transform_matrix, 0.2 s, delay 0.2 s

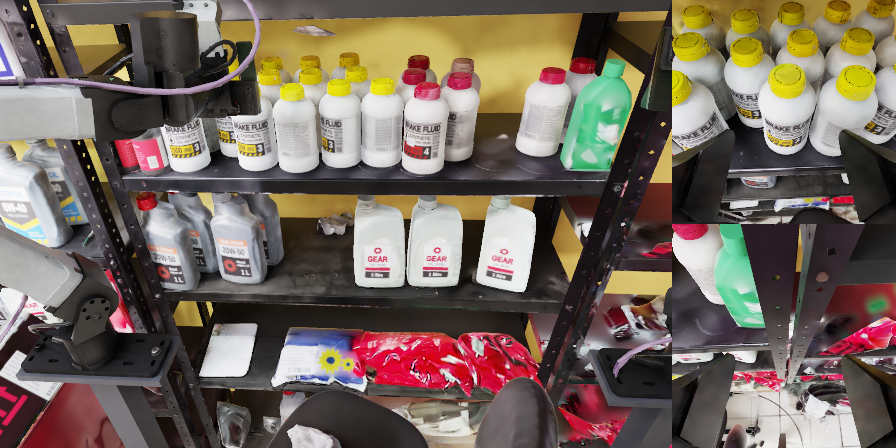R 261 -422 180, 94 -5 -35, -5 -100 1, 87. L 305 242 179, 99 -5 -11, -5 -100 1, 87. Camera -411 2 450, 80 9 -59, 8 -100 -4
right matrix: 0.348 -0.051 0.936 0.261 -0.005 -0.999 -0.052 -0.422 0.937 0.013 -0.348 0.180; gripper: 0.087
left matrix: 0.115 -0.045 0.992 0.305 0.001 -0.999 -0.046 0.242 0.993 0.006 -0.114 0.179; gripper: 0.087

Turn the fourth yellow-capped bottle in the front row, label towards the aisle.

right matrix: 0.043 -0.115 0.992 0.275 -0.026 -0.993 -0.114 -0.382 0.999 -0.020 -0.046 0.199
left matrix: -0.054 -0.045 0.998 0.309 0.041 -0.998 -0.043 0.184 0.998 0.039 0.056 0.188
